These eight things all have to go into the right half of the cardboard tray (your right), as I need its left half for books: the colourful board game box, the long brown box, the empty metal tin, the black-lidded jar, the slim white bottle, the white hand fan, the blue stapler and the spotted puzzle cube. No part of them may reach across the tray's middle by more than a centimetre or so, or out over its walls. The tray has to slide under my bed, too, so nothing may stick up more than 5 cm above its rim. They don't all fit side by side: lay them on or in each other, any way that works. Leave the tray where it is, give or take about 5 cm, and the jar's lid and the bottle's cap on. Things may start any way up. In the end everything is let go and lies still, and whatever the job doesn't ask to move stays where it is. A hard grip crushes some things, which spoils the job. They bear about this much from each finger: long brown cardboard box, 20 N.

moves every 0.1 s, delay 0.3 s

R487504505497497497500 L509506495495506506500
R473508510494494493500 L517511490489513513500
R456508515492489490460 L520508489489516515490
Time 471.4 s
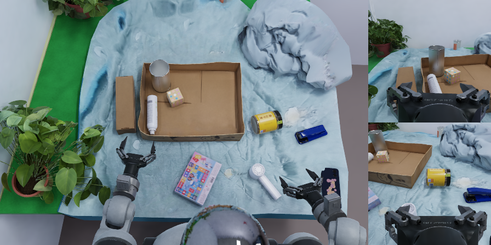C567 R598787323477559577596500529102e596744179 L458782357514528595599502485101e429759196

R448510516490487488460e640437563 L520505491490517514490
R441513511487482487460e664404619 L519507490490518514492
R436524503481478483460e643399676 L517506491491518513500
R434528494482474483460e594417685 L517507491491519512500e450480549
R471523490485483481460e548432641 L510503496495512507500e464483534
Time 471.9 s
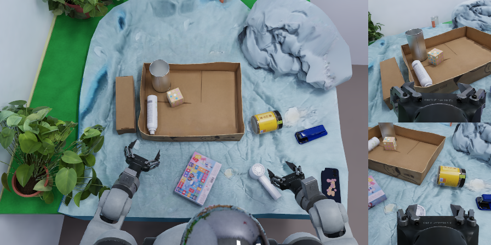C567 R583790330477570568592492539067e622737193 L467789352527550582589518459093e413755205

R483524492484486479468e523431646 L508504496495512507500
R503524491485489477482e512426630 L507506495495508505500
R499530483482484473500e495410656 L505505498496511508500e463460548
R494536475478478468500e471395681 L514511490492519509500e463451562
R492541466477473464500e451387690 L510509494492522510500
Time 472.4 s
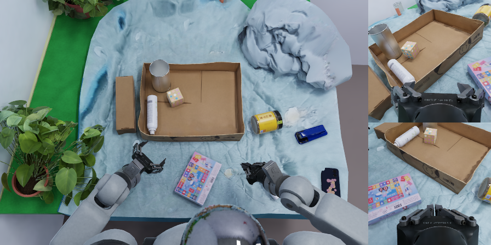C567 R552793331463578550577496563002e652721242 L474792349538565566572524435091e391744226

R497544459477468460500e429377693 L511510493492522509500
R513546460480468457500e419374675 L511511494493521508500
R530546468485471457500e413378648 L511511493493522506500
R549536489493480462500e426390602 L513510493493522505500
R548520509500490475500e449419553 L512510495493522504500
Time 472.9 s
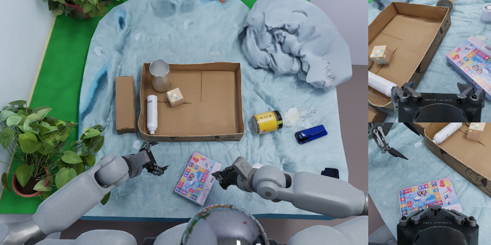C567 R524797319453585524560510579000e646716280 L482796344547579540539522411091e379728252

R521504514503498492500 L514510494493523502500
R503501501 L513511495493522502500
Re486482508 L514511493493523501500
Re482476509 L515511493493523499500
R503500501 L516513493493522498500
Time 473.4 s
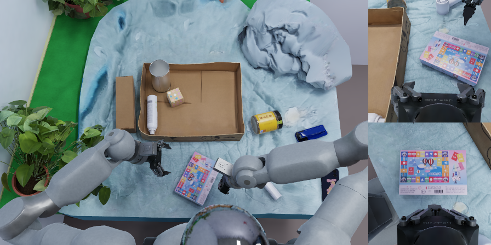C567 R534807314482598509543500590000e625686314 L490802338551586507496511401091e385733270

R501500499 L517514492493522498500e524505537
Re486483506 L509509497496512499500e513498524
Re485482507 L499504503
L498501501
hold
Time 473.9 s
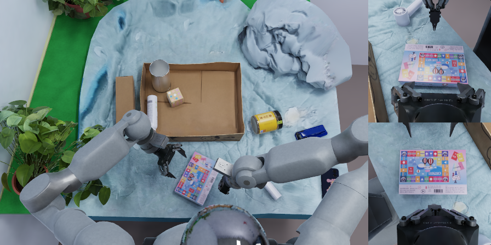C567 R534807314482598508544500590000e621681316 L500807332550583476456500410091e396739287

hold
hold
hold
hold
hold
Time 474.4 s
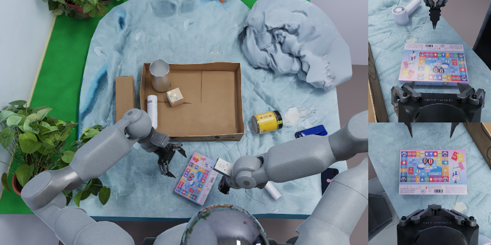C567 R534807314483598509543500590000e618678317 L499808332550583475456500410091e396738289

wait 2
R498509502 L501509501
R495518505 L502518502
R497524504e477505515 L502525500
R498525503e475503515 L502526499e502500503
R501523503 L501523498e501497504
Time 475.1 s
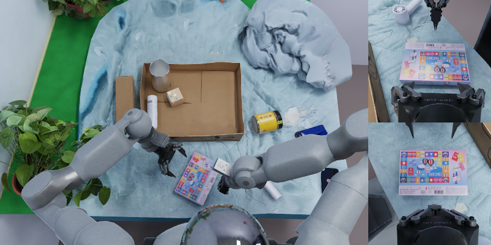C567 R533809315482598509543500590000e617678318 L500809333550583476456500410091e397739289

R501520502 L500519499
R499515502 L502514499
R496512503e485504508 L505512497
R495507503e484499507 L505507496
R497503503 L505503496
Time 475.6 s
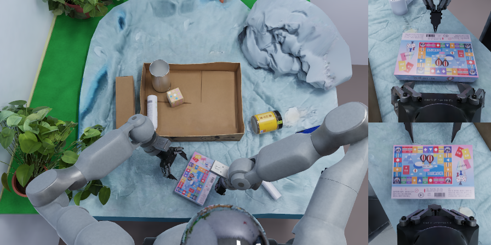C567 R532820316482598508543500590000e609682324 L501820333550583475456500410091e398740290

R498501503 L503501498e499496503
R499500503 L502501498e499495503
hold
hold
hold
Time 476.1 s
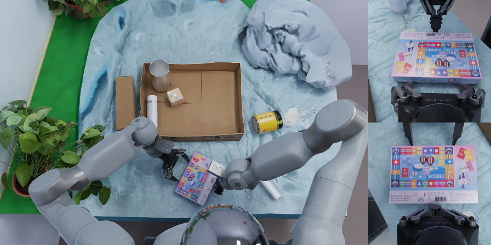C567 R530823316483598508543500590000e604683326 L503823332550583475456500410091e399740291

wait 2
R498500502 L501500499
R497500502 L503500498
R497500502 L505499497
R496500502 L506499496
R495500502 L507499495
R495488502 L508488495
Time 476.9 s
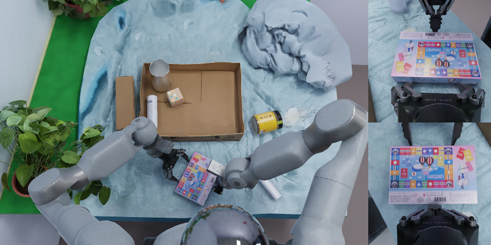C567 R530823317483598508544500590000e604682326 L503823332549583475456499410091e399740291

R495477503 L509477495
R494481504 L508480497
R493492504e496492500 L509490497
R493497502e495496501 L509496494
R493498502 L510496494
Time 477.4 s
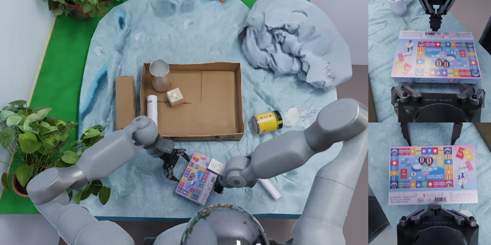C567 R530819317484598508544500590000e604679325 L503819332548584476457499410091e399739292

R493498502 L510496495
R493498502 L509496495
R493497502 L509496495
R493497502 L509496495
R493498502 L509496495
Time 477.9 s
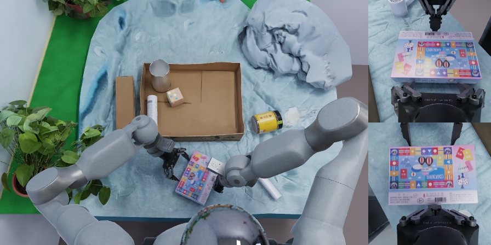C567 R530818317484598508544500590000e604677325 L503818331548584476457499410091e398738292

R493498503 L509496495
R493498502 L509496495
R493498502 L509496495
R493487503501498502500 L509485495500500498500
R493476504502497502500 L509474495500499498500
R494465508502497502500 L511463498500498497500
R494460510501496502500e501459485 L512458500500498497500
R495456518502496502500e500453481 L513455507501497497500
R498456523503495502500 L515453512501497497500e499483512
R500465528502495503500 L516462518501497497500e503484517
R500474533502496503500e497470484 L516472523501497498500
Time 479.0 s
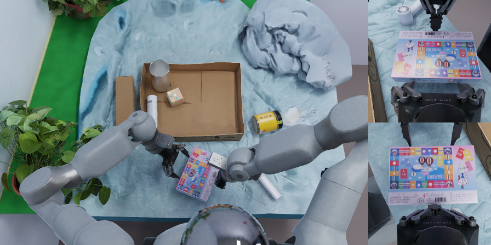C567 R531807318484599507540500592000e605666321 L503807332549584478461498408091e396735291

R500481530502497502500e487472489 L515481519501497498500
R501488532502496502500 L515487522501497498500
R502493536502496502500 L516492526500497498500
R502495534502498502500e487490499 L515494525500498498500e512492518
R501496533501497503500e484490501 L514495525500497498500e511490518
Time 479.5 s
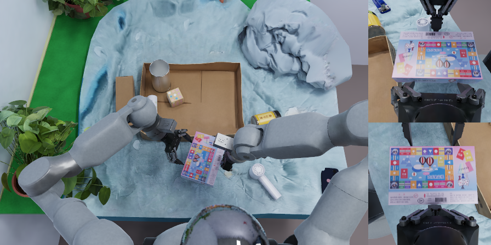C567 R535792332484599507531498595000e605649312 L506792343551584483469500405092e397729298

R503496536501495502500 L515496528501497498500
R503497534502497502500 L515497526501497498500
R501498534502497502500 L514497525500497499500
R502498535501495502500 L516497527500497499500
R501498533501496502500 L516496525500497498500e515493516
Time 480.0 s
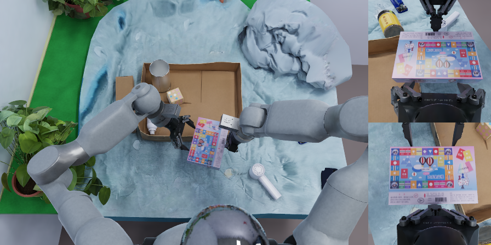C567 R540791348483598507525498597000e601647312 L511791358553584488475501403092e403727306

R501498533501496502500 L515497525500497498500e514492515
R501499534501495502500 L516497527501497499500
R501499532501496502500 L517496525501497499500
R500499532501496502500 L516497524500497498500
R501500534501496502500e503520511 L517498527500497498500
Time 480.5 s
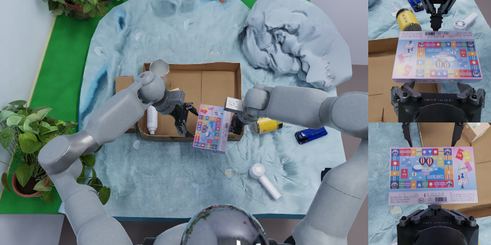C567 R544790365483598506518497598000e599650315 L515791372554584492482502402092e410725313

R500501531501496502500e506521510 L517498525501497498500
R498507529501497502500 L516504523501497498500
R497514530501496502500 L516512523500497498500e522500511
R496515525500495502500e498527513 L516512519e521500510
R495521519500496502500e501531512 L515517513500498499500
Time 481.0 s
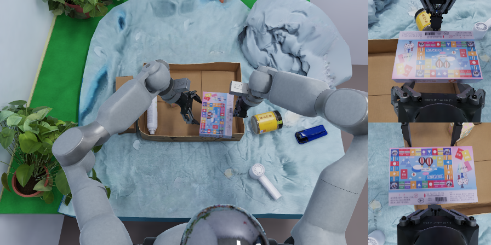C567 R549792381483598506512496599000e598658320 L519792386554584497489503401092e419725319

R493526517500496503500 L514523511501497499500
R492525511500496502500 L514523505
R491525507500496502500 L513523502500499498500
R491525505500496502500e502529507 L513521500500498497500
R491524502500497502500e504528505 L513520497
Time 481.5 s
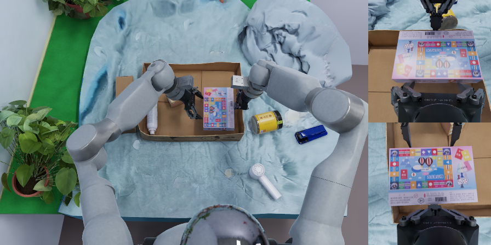C567 R552802392483598506506495600000e597671326 L522803395554584501496504400092e428728322

R489518501500498503500 L513514497500500498500
R489514501500498502500 L513510497
R488512499 L513508496
R487510498500498502500e502514501 L513506496500501498500
R488506499500498502500e504512500 L514503496
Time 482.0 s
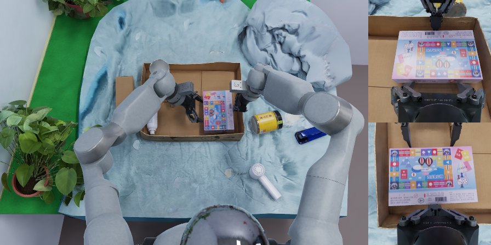C567 R553814395483598506502494600000e596682329 L522815397554584503500504400092e431733321

R487505498499499503500 L514501495
R487504498500499503500 L515500496
R487505497500498503500 L515501495
R487505497500498503500 L515501495
R487505497 L515501495
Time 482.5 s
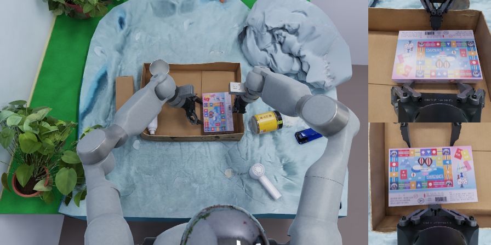C567 R553818396483598506501494600000e597687329 L522819397554584504501504400092e432734320

R486502496e502508500 L514501494
R486500496e502506500 L514499494
R485499496499499503500 L513499493
R486499496 L513499493
R486500496 L513499493
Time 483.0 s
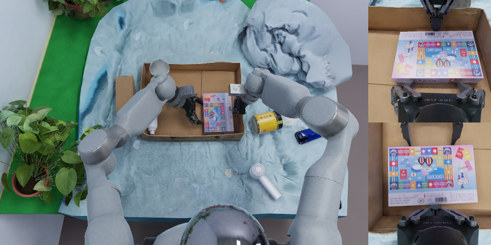C567 R553820396483598506500494600000e597689329 L523821398554584504501505400092e433735321

R486500496 L513499493
R486499496 L513499493
R486499496 L513499493
R486499496 L513499493
R486499496 L513499493
R486499496 L513498493
R486499496 L513498493
R494496496 L505499494
R503494495 L498499494
R504480496 L499499494
R505468499 L501499496
R503464501501499501500e517482491 L508500497
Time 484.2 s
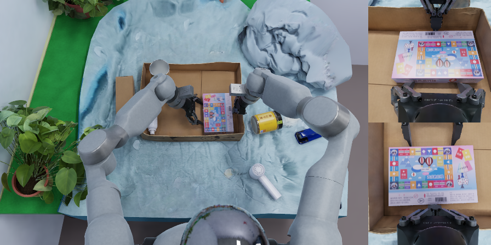C567 R553820395482598506500494600000e599689329 L522821397555583504500505400092e433735320

R502466499500497503500e520487489 L514500498
R513467495500495507540 L518500498
R525466494502493509540 L515500499
R545480489503492511540 L513500500
R555494484503491513540 L513500500
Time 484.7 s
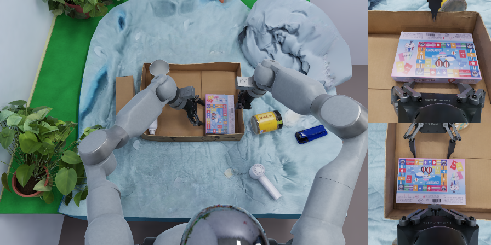C567 R555804394477597504496495600004e607682324 L526820396556583503499504400091e433735320

R564503480502492513540e548523467 L509500500
R563503482503491513540e541528469 L503500500
R556502487503493512533 L496494500
R553502489503495510520 L490488500
R543503491503496507508 L492477501
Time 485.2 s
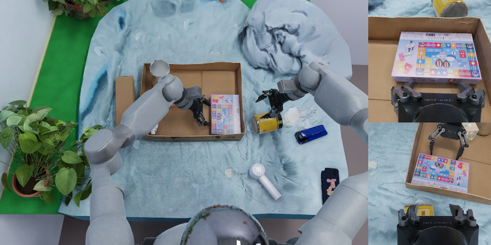C567 R578796387455589503479487597075e627683311 L531820396556583503499504400091e437735321

R538506492503498505500e513524486 L499469500
R519504496501499503500e509520490 L495459500507506503500
R507503499 L484457500512512507500
L470462501514515509500
L461470500515517509500
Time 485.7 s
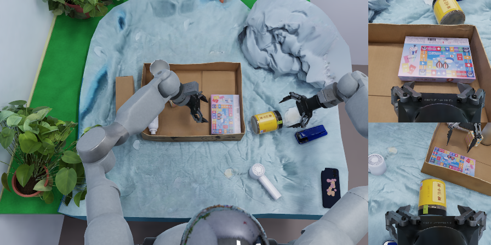C567 R600797382442581502472478594101e636693303 L527810396555584504498506400091e431731321

L452482501515517511500
L453487501514518512500
Re503507496 L456491499513519512500e477488489
Re504508495 L454494501512518512500e477491487
L456497500511518512500
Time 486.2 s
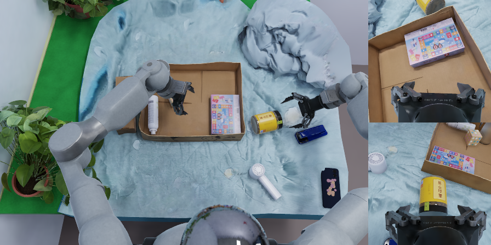C567 R601798382441581502473478594101e637696302 L507795398541590514468528410091e416719319

L456498501511518513500
L455499502510518513500
L455500502509518513500
L454501502508518514500
L454502502508519514500
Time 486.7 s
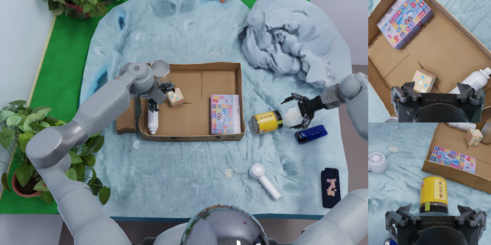C567 R600798382441581502473478594101e638697301 L485793398527594522436534431091e406712314

Re503506496 L452503502507519515500
Re503507496 L449505501506518515500
L453507502505517514500e486501485
L453511502504515514500e488502485
L466518500502512510500
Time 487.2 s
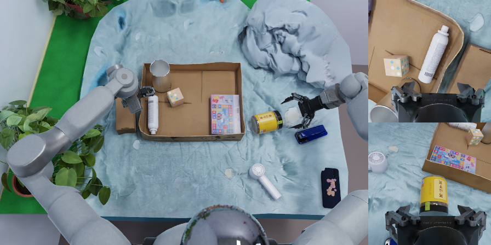C567 R601798382442581502473478594101e638699301 L456794400509595531408519467091e396707306

L475522499501510508500
L487515499500505505500
L495506498
hold
hold
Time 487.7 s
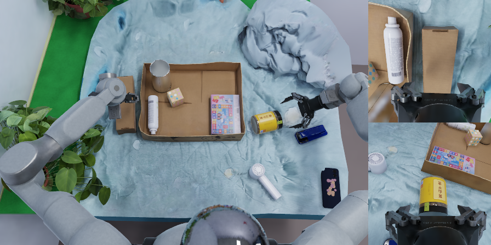C567 R600798382441581502473478594101e639699300 L438801401498593536400501490091e392708301

hold
R495509501500501500500
R489518502500502500500
R482524501
R480526500500501500500
R481525500e495518503
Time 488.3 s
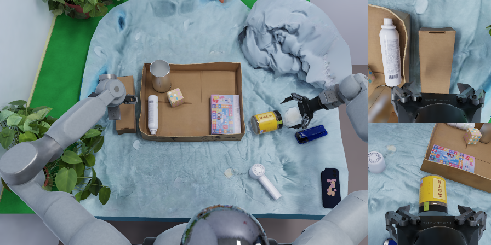C567 R600800383442581503474478594101e638701300 L437802400497593535400500490091e392708301

R482523499e495520503
R481518502
R485516502
R490513501
R491510501
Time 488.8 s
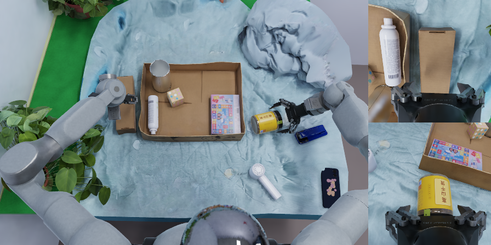C567 R591812383442581504476478594101e636707302 L437802400497593535400500490091e392708301

R494507501
R495506501e497509501
R498503501500500500462e499508500
R498500501500500501462
R500500501500500500472
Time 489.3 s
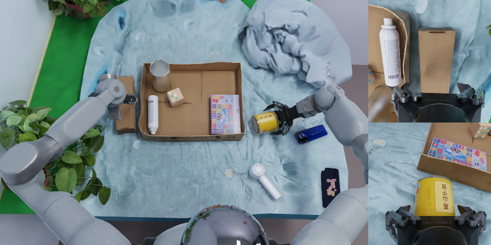C567 R587817383442581504475478594101e634710304 L437802400497593535400500490091e392708301

R500500501500500500480
R499500501500500500480
R499500501500500500480
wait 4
R500486500503499499490
R500473501505498497490
R497455505512498492490
R494447509518497488490
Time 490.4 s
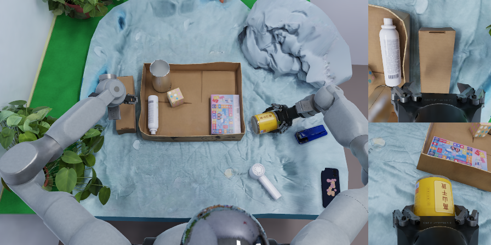C567 R586818383442581504475478594084e635711302 L437802400497593535400500490091e392708301

R484442510520494487490e522477470
R481446514520493485490e514485479
R474450523519493485490
R473457528518493483490
R470468532517493481490
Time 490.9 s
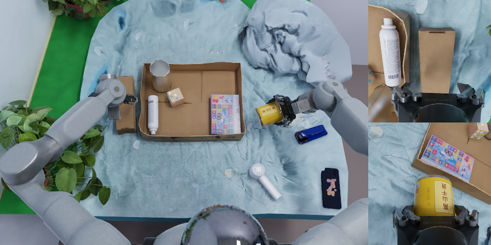C567 R587798387461589523464462585084e644699293 L437802400497593535400500490091e392708301

R469476533517493480490
R468485535515493479490e473497536
R469489536513494479490e465499541
R467494538512495479490
R471498539512496477490
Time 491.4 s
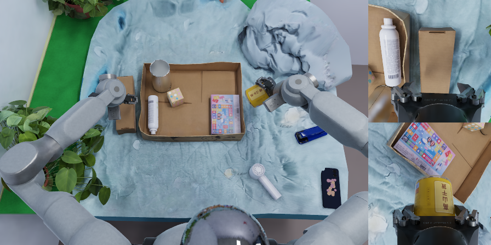C567 R576781404490587549440455566084e638692300 L437802400497593535400500490091e392708301

R471501541511496476490
R471502542509497475490
R472508544508498474490
R471513545508499474490e416530529
R481527532506500480490e433543516
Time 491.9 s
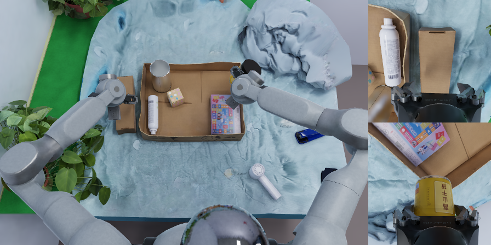C567 R561780423519572567419473552084e612693322 L437802400497593535400500490091e392708301

R490540518504501486490
R502537509502502492490
R503530504501502497490
R504513504e498518497
R502502502e503510498
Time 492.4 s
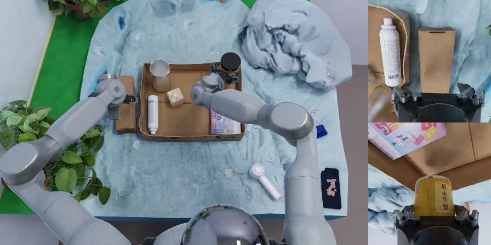C567 R549791438540554574413497549084e579705333 L437802400497593535400500490091e392708301

R502498501
R504497502
R503498501
R502498501
R502498501
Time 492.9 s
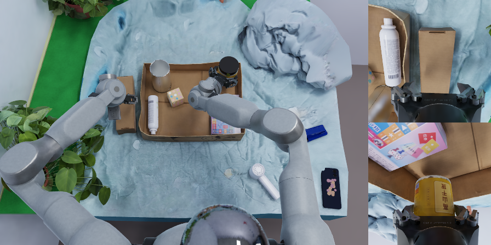C567 R549799439542553574413499550084e575714332 L437802400497593535400500490091e392708301

R501498501
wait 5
R501502500
R501505500
R501507500
R500506500
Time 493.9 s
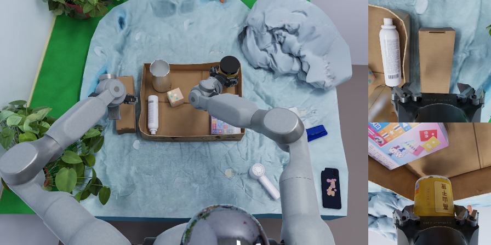C567 R550798439542553574413499550084e576714332 L437802400497593535400500490091e392708301

R499505500e504511497
R498506500e504513496
R501511497
R502507498
R500506500
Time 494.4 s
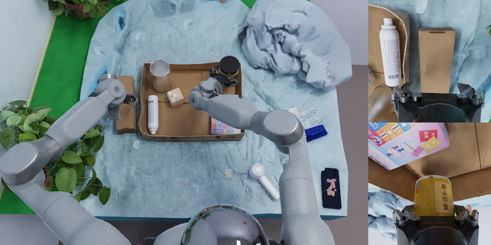C567 R550800440542552574413499550084e576716331 L437802400497593535400500490091e392708301

R500506500
R499507500e502511497
R497506500e502511497
R500509497
R501508499
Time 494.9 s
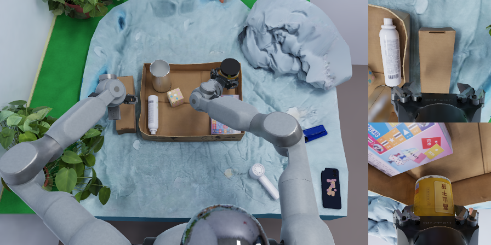C567 R551803440542552574413499550084e576719330 L437802400497593535400500490091e392708301

R500507499
R498505500
R497506500
R498507500e501510496
R498508499e502512496
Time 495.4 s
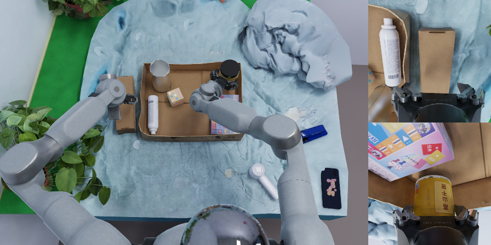C567 R551805439543553574414499550084e575723329 L437802400497593535400500490091e392708301

R499508497
R501506498
R500506499
R499507500
R498507500
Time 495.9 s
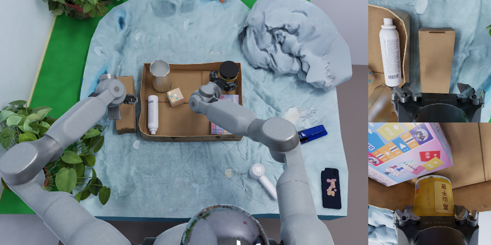C567 R551808439542553574413499550084e575726328 L437802400497593535400500490091e392708301

R497508499e501509496
R500500500
R500500500500500500490
hold
hold
